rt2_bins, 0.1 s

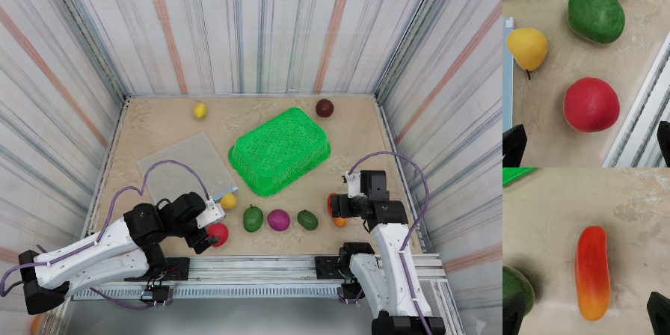R 177 -295 125, 47 7 -88, 12 -99 -2, 85. L 99 129 135, 24 -43 -87, -87 -49 0, 94. Camera -165 3 956, 49 0 -87, -1 -100 0

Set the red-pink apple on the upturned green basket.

0 128 128 128 128 128 128 27 128 128 126 128 128 128 0
